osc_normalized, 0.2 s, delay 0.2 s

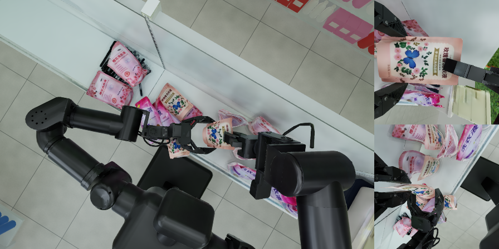R 353 -21 289, 5 40 -92, -51 80 32, 17. L 341 1 187, 47 -86 -22, -87 -49 6, 94. Camera 265 93 989, 7 4 -100, 51 -86 0

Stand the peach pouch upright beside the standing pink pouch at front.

[0.002, -0.002, 0.003, -0.007, 0.004, -0.001, 1.00, 0.002, 0.001, -0.001, 0.000, 0.000, 0.000, -0.03]
